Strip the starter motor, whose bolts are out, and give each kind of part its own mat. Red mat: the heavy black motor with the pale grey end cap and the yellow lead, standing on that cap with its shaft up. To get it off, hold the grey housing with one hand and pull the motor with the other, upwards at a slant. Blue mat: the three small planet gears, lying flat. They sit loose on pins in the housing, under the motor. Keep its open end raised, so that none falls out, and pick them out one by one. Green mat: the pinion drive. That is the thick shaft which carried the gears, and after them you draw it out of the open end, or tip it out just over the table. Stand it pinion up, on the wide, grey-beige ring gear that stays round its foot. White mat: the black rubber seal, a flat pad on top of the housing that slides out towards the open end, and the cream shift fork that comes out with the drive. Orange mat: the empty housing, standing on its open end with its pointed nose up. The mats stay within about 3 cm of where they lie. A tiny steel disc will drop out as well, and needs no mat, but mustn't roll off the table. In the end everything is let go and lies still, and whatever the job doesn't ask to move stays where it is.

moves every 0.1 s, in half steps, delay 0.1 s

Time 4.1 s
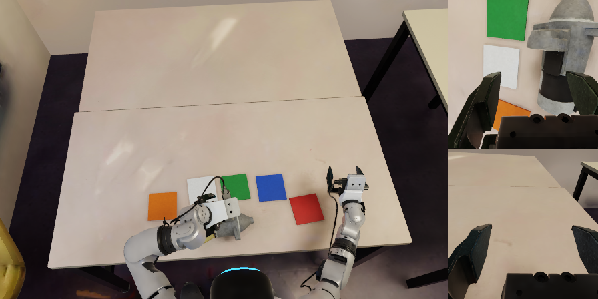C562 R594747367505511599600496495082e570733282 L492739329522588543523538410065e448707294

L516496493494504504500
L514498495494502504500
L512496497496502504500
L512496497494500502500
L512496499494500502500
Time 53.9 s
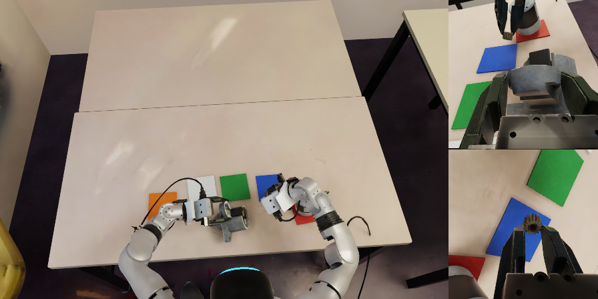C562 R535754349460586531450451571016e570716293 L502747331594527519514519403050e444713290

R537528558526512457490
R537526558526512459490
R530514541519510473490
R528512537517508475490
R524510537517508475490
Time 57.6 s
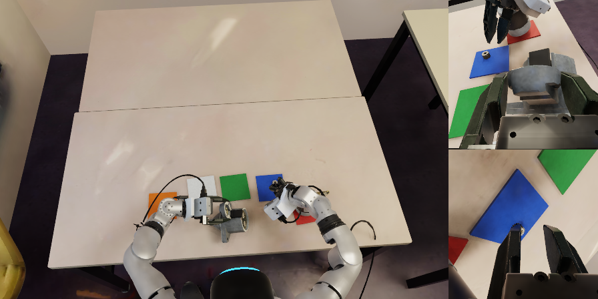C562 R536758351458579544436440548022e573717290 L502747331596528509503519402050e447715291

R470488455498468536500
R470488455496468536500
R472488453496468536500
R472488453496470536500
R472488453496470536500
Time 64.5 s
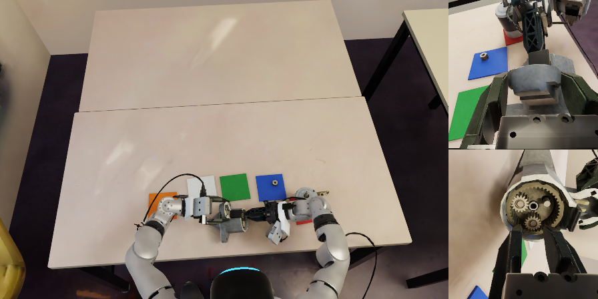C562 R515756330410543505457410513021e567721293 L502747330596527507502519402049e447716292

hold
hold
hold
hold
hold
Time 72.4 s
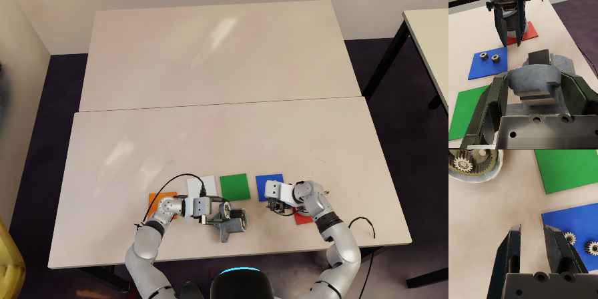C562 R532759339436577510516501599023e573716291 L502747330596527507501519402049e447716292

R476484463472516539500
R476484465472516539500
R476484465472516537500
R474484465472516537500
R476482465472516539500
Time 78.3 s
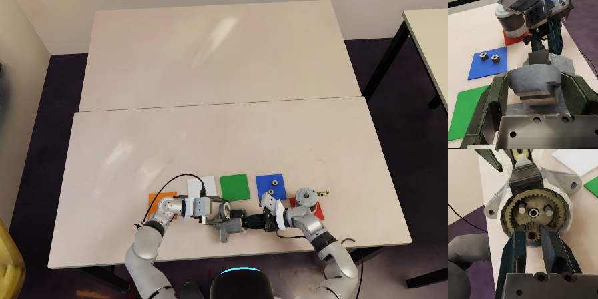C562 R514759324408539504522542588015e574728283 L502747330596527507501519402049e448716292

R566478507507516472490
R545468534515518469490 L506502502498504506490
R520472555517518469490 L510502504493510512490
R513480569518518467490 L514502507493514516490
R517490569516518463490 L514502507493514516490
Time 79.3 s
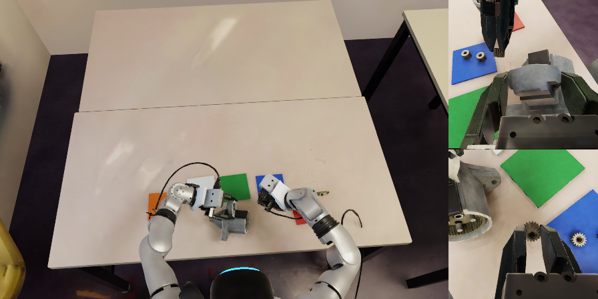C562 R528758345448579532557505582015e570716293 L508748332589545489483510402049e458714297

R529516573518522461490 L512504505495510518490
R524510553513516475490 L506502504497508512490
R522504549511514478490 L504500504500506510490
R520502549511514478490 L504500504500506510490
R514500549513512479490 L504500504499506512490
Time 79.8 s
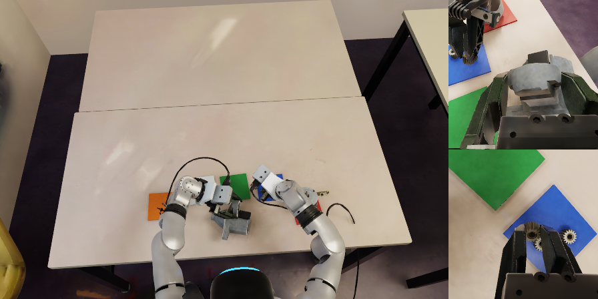C562 R531762354469585541564487576015e562716298 L510749332584552482476505403049e464714299

R518498539511510482490 L502500504500504510490
R513500527508506490490 L502500504502504508490
R507502518508504496490 L502498504502506508490
R501504514508502500490 L502498504502506508490
R499506512506500500490 L504498500504504510490
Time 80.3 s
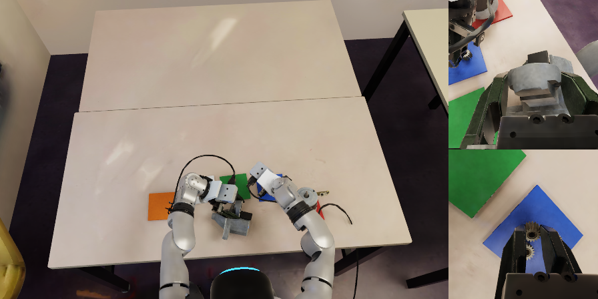C562 R533766359480587546566478572015e557716300 L512750332579557478473501404049e471716299

R499498512 L502498500504504506490
R499492512 L502496502504504504490
R500490508 L500494502
R502490508 L500494502
R500488508 L500494502
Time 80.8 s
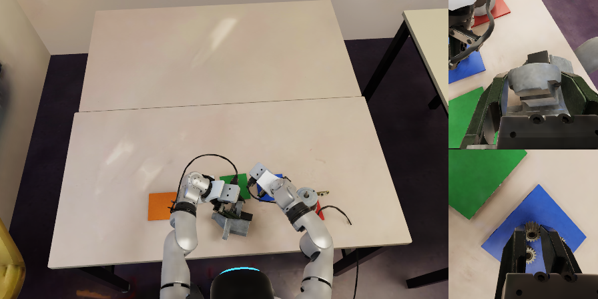C562 R533767359480587546566477572015e556717300 L512750331577559477472500404049e472715299

R500488510 L500494504
R500488508 L500494504
R500490508 L500494504
R498494504 L502496504
R498496504 L502496504
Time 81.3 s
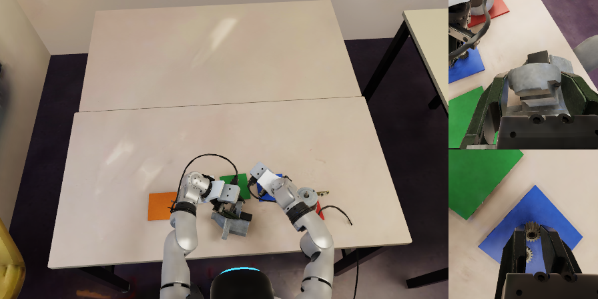C562 R533766360480586547566477571015e556716300 L512750331576560476471500404049e472715299

L502496504
L502496504
L502496502
L502496502
R498504498 L500496502
R498510496 L502496502
R500510498 L502496502
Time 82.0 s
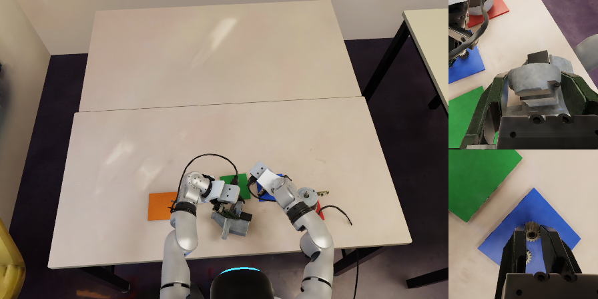C562 R533766360479585548566476571015e556716300 L512750331576560477470501404049e472715299

R500510498
R500508498500500500514 L502498500500500498520
R502508498498502500510 L500498500500500498520
R502508496498502500508 L498504498498500502515
R504506498 L496510496
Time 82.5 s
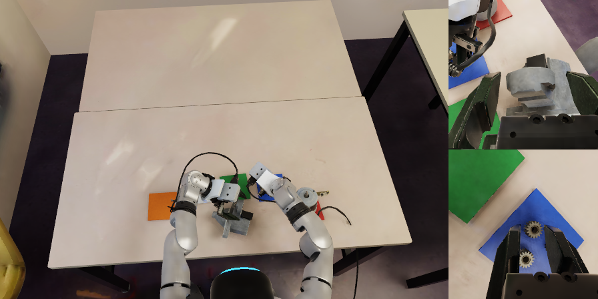C562 R532767360479585548566476571023e556717300 L512748332578559478471503404067e472715300

R504502498 L498510496
R504504498 L498510496
R502504498 L498508496
L498506498
L498504498
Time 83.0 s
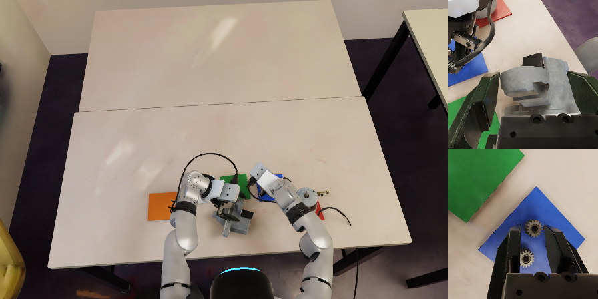C562 R533767360479586548566477571023e556717300 L512749332577559477471501404068e472715300

hold
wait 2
R498474494498496506500 L490494506500500500510
R497448488498494510500 L479486511500500500510
R491444478495492518500 L470476509500484500505
R483454471493488524500 L468470507498470502500
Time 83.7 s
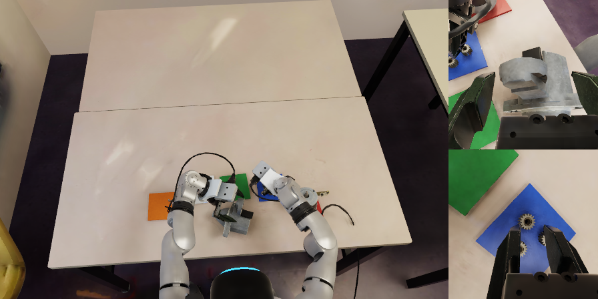C562 R534761359476585547566479572023e560715299 L508747334578560482476502403078e466711299

R483470467491488528507 L483484483494464502500
R486480465491488528507 L507502468492462502500
R485484467493486530505 L508508466494460502500
R485482469493486530500 L507506468494460504500
R485482469493486530500 L505504470496458502460
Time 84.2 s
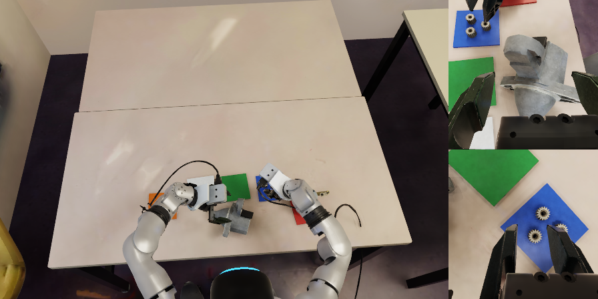C562 R534758352457582539562495578030e568714295 L503746331577563507509499400078e448698293

R487480469493488530500 L505500474496456502460
R487480467495488530500 L505498474496456500471
R487478469495488530500 L505496474496458500490
R487478469495488530500 L503496474496456500500
R489478469495488530500 L501496474496456502500e475502473
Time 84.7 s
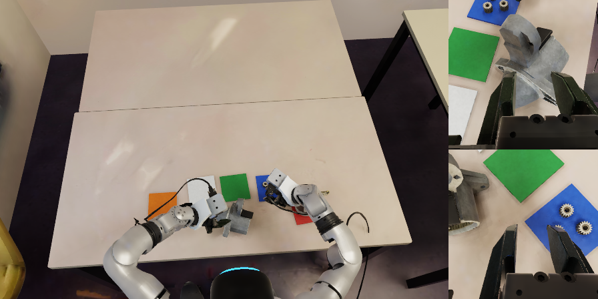C562 R532756345440574530555511583030e573716291 L501747327568566532544498410035e441693286

R491478470493488530500 L501498474496456502500e479508477
R491476470493488530500 L505494476498458502500
R491476472493488530500 L507494478500458500500
R495478472495490530500 L503500478498456500500
R495478472495490530500 L505502478498456500500
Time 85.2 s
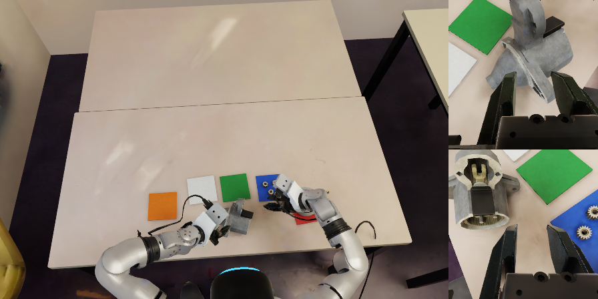C562 R531754338426564520545525586030e576717287 L498749322552570550570499429035e438694283

R497478472495490530500 L507504480498456500500
R495476472493490530500 L509508480500454500500
R499478472493490530500 L507508480500454498500e523552533
R501482484495494520500 L507500488502470496500e513540519
R494490492497498514500 L506492496504480496500
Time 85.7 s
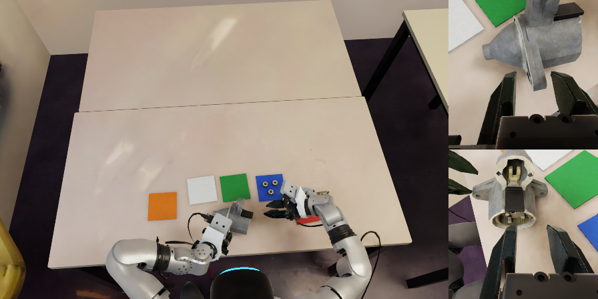C562 R530751331413548510531538587030e578719284 L498754317528573562591500459035e441700288

R488494495497498512500 L508488500504486498500
R484498493497498512500 L512492495502488496500
R484498493497498512500 L508494494502488496500
R484500493497498512500 L508496492502488496500
R484498493497498512500 L510494494502490496500
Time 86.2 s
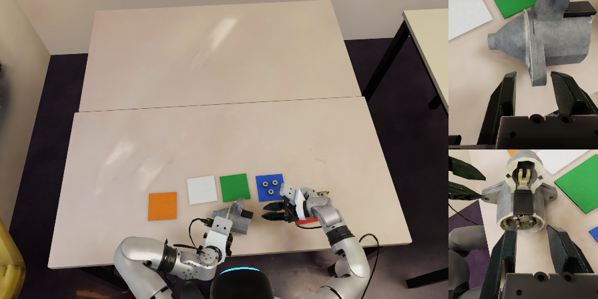C562 R527752330410544507527540587030e578721284 L497754316519574565595502470035e444705291

R486498495498500510500 L510492496504492494500e508526504
R492496496498500508500 L510492498504494494500e502520500
R496496500500500506500 L512488501504500494500
R498494500 L512486503504502494500
R498494500 L508488502504502494500
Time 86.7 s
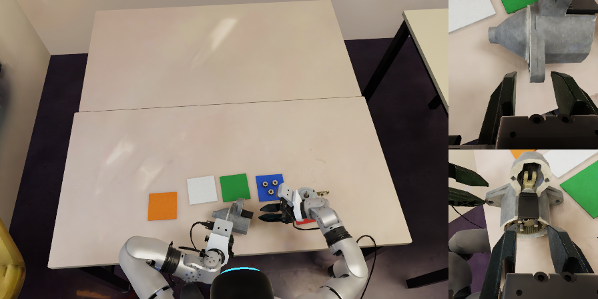C562 R525752329409541506525541588030e577722284 L498755316516573566597502475035e445708292

R500496500 L508490500
R500496500 L508492500
R500496500 L506494498
L504498498
hold
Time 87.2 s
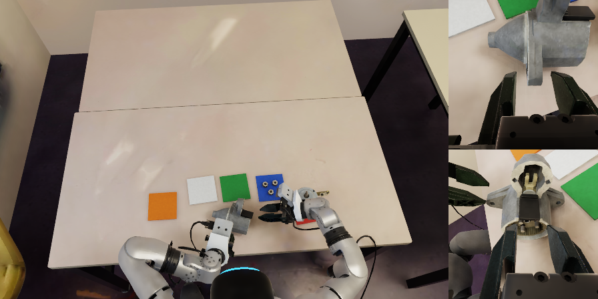C562 R525752329408540506524542587030e577722284 L499754316518572567597500474035e445708291

hold
hold
hold
R486504499 L504514506
R474510499500502502500 L505524512
R470512499 L503530516
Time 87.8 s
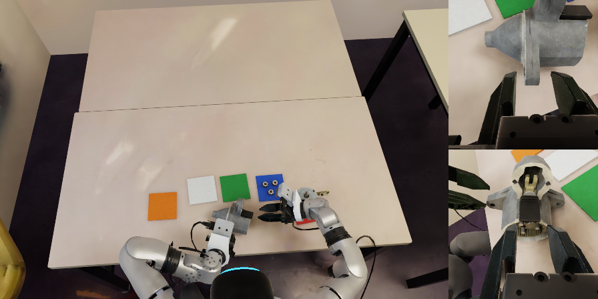C562 R523752329408539507525542587030e576723284 L500755317519572567596499474035e446709292

R478508499 L499522512
R482506499502500500500 L500518510
R484508499 L500516510
R482508497 L500518508
R484506497502500500500 L498514506
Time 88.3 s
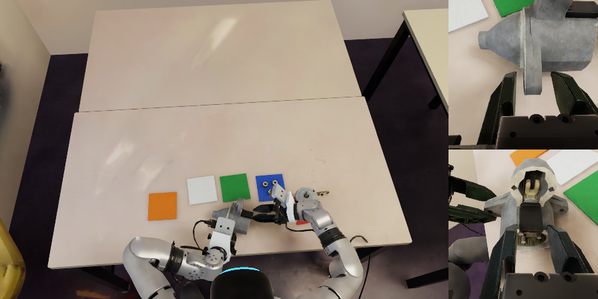C562 R520753329408538508525542587030e575725284 L500759319518572567597500474035e447712292

R486506497 L500512506500498502500
R488506497 L500512506e500516496
R490504500502498500494 L498510506e498516494
R492504498500498500494 L498502506
R496508498 L498496508502500502466
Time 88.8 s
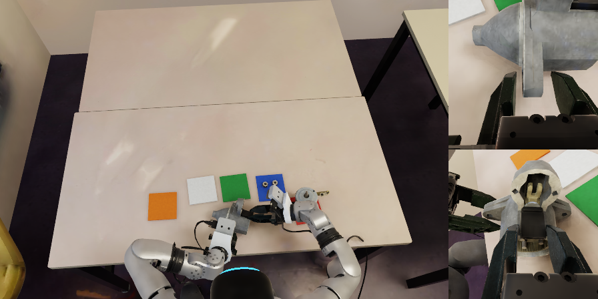C562 R517754329407537509525542587026e574726285 L501762319518573566597499474035e447715292

R496510496 L498500504502500502466
R496510496500498498484 L498500502500500500481
R498508494500498498484 L500500502500500500485
R498508494500498498486 L500500502500500500485
R498508494500498498486 L500500502500500500485
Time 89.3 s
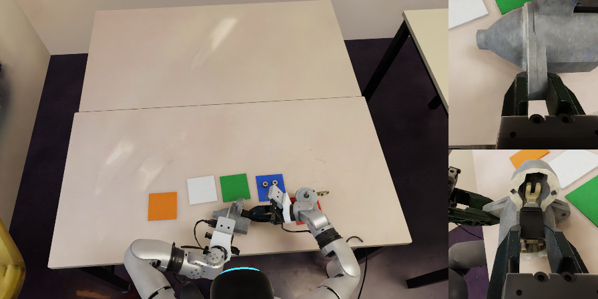C562 R517754330407536509525542587023e574726285 L500761320517572567597501475016e447715292

R498508494500498496486
R498508494
R496506494
R496504494
R496504494
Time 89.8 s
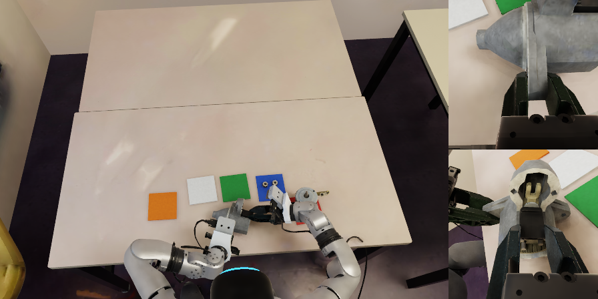C562 R517754330407536510525541588023e574726284 L500762320517572567597501474016e447715292

R496504494
R496504496
R496504496
R498504496
R498504496
R496504496
R496504496
R496504496
R496504496
R504502494
R510500494
R522500491
R535502488
R545502486
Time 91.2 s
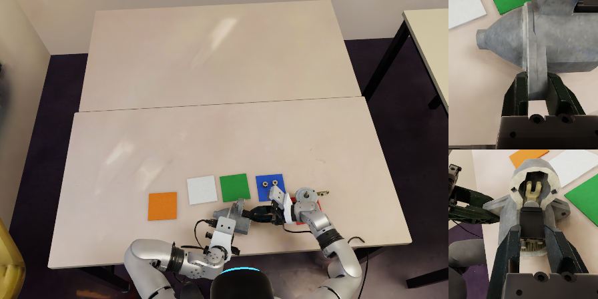C562 R519754329407536509525541588023e576725283 L501762319519572567596500473016e447714291

R553502484 L494500502
R553498486498508492490 L488480505502496498490
R548494490501518486490 L484462507502498498490
R516486509505524482490 L469454513506504494490
R485478525509526484490 L473448517515514487490e444468453
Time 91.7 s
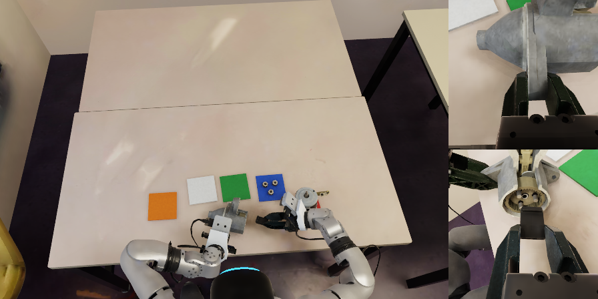C562 R529757325411544513533540585023e580723279 L496760320515574566597502476016e444712289

R460484538509526484490 L467456523521520485490e439474437
R452488544509528482490 L463464526525522487490
R446490548507528480490 L463468530527524487490
R448492546507528480490 L460472534527522487490
R450496546505528480490 L456480534526522491490
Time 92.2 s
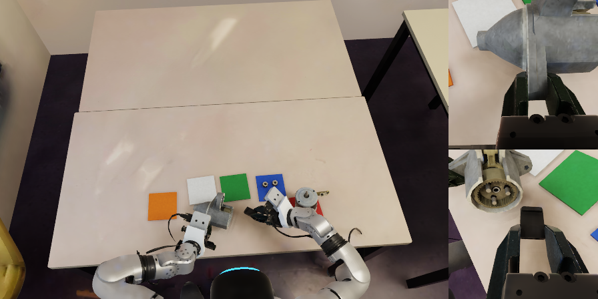C562 R517755333424556533555529578023e576724283 L482757324527566570594497467016e432706276

R450500544505526480490 L456484534526522491490
R448502544505528478490 L454484538528520491490
R452504546505530478490 L452484540528518491490
R450510546505530478490 L450482542530518493490
R450512548505530478490 L448480542532518493490
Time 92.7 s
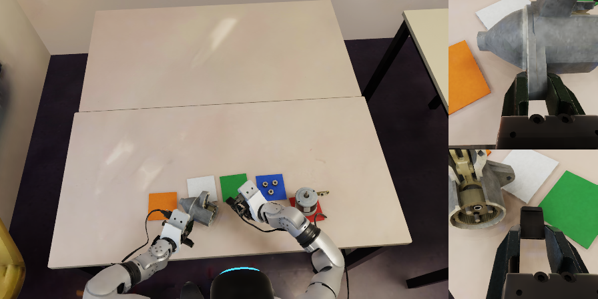C562 R503756341441565548572516568023e562727292 L469761329537558573589499455016e429706269

R448516548505530478490 L446480542532518493490
R448520550505530478490 L446480544534518494490
R472514537505522484490 L468474535528512495490
R474512541505522482490 L474470533526508497490
R462512544507524480490 L473474529522506499490
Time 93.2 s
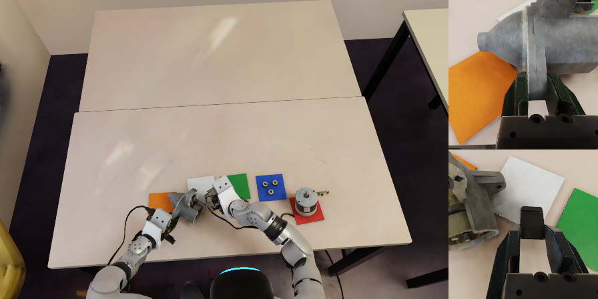C562 R492761347458571556583506555023e544727297 L459763334546548575584504446016e429710269

R464508534507518486490 L481476527520504497490
R501522526504514490490 L479476525516500497490
R513528517504508496490 L479478521514498499490
R506522510 L483480519514498499490
R500514508 L487480517512498497490
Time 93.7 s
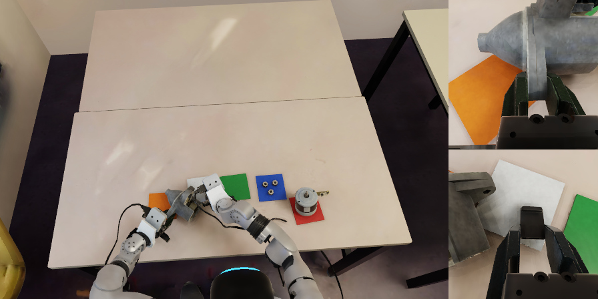C562 R487766350467573559587500548023e535725297 L456763336550543575581508442016e430713270

R498502508 L489480516510498496490
R500500508 L487480515510496498490
R498496506504500500514 L487480515510496498490
R500494508504500500511 L489482516510496498490
R502486502504500500507 L489482516508498498490
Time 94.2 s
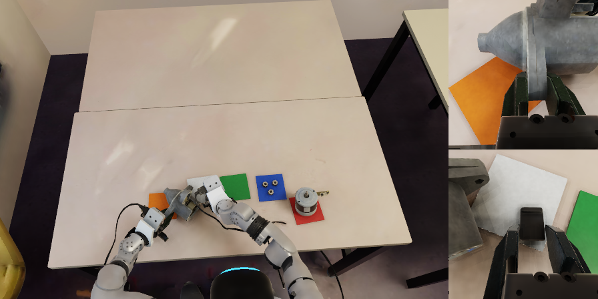C562 R487768351467573560588500548030e536726297 L456763336550542576581509442016e430714271

R504480498 L487484515508496498490
R497474476512488509500 L487484515508496498490
R494470460519478517500 L487484515508496498490
R489476443525468521492 L485484513508496498490
R481478439529464523492 L485486513508496498490
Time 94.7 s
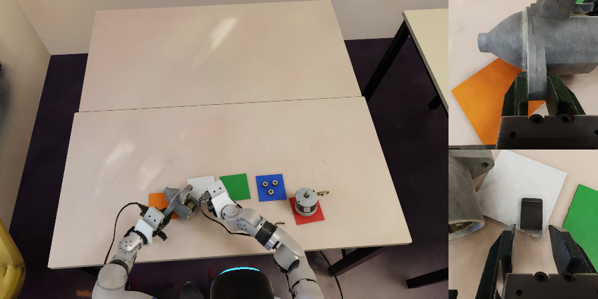C562 R489767345457566562583501556030e544732293 L455763337552540576580510440016e431715271

R483484437529464523500 L485490513512496505490
R485488437529466525500e554538452 L487494513516496511490
R485490435529466525500e548534448 L489496512515496513490
R489490443529470523500 L490500508512496511490
R490484463523478517500 L490502504506496506490
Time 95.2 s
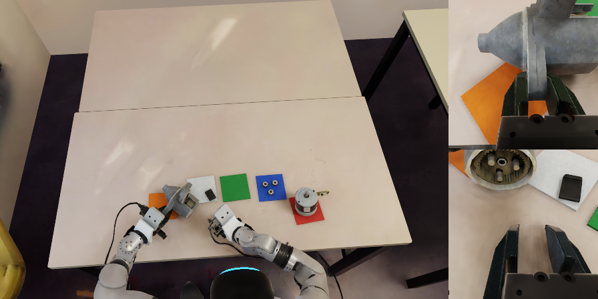C562 R488769330434547558567502574026e556740284 L454762339550536579579518442016e431716272

R477492483517484513500 L490500502506496510490
R472502499512490509500 L492498500505496512490
R476514505508494506500 L494498498505496512490
R482514507506496504500 L492500498506496510490
R486508507506496504500 L492500498504496510490
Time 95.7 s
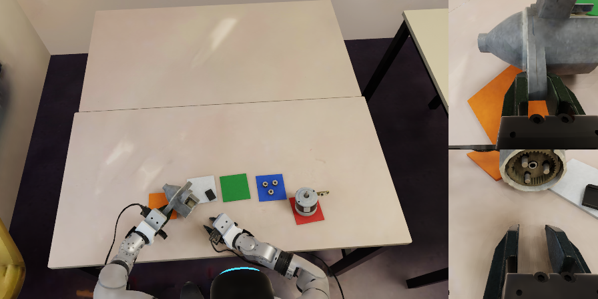C562 R483770329426538555560501580026e556742281 L455761339547534581578526443016e431715271

R490506508 L494498498505496512490
R490502510 L494498498507496514490
R492498508 L496498496509498516490
R496496504 L496496496509498516490
R498496502 L498496494507498516490
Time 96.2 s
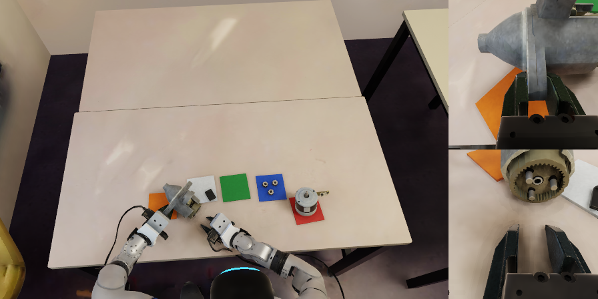C562 R482771330425537555559500580026e554742282 L455760338544533584576536446016e430714271

R498496502 L498498494507498516490
R498496502 L498500496505498512490
R498494502 L498504498502498506490
R498496502 L496504498
R498496502 L496504498
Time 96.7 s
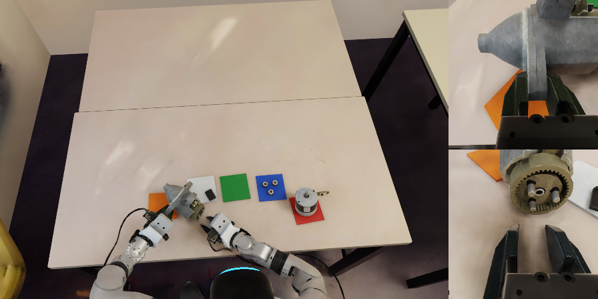C562 R482771330425537555559500581026e554742282 L455758338541532586574544449016e430713270

L496506498
L496504498
L496504498
L496504498
L496504500
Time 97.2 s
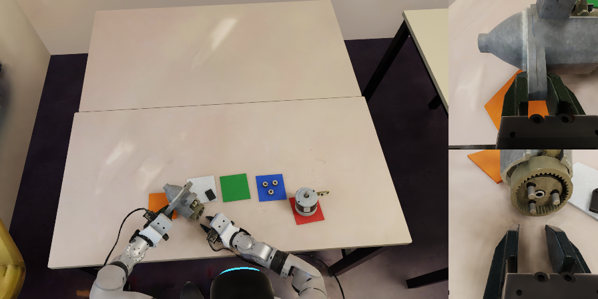C562 R481771330425536555559500581026e553742282 L455758338541532586574544449016e430713270

L498504500
L498504500e498504492
L498504498e498504492
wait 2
L500504498
hold
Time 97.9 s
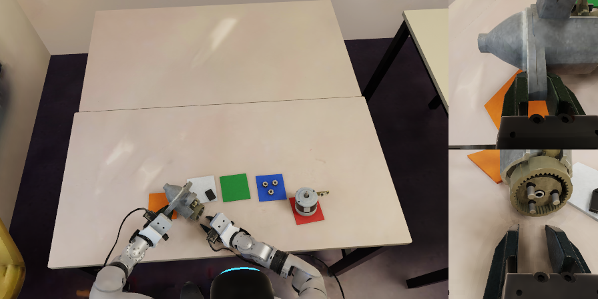C562 R481771330425536555559500581026e553742282 L455758338541532586574544449016e429713270

R492500506 L502490498511502513490
R481500513 L504474496523504523490
R485500511 L512462491529506531490
R498504506 L523456487530504535490
R504504500 L529456485530504535490
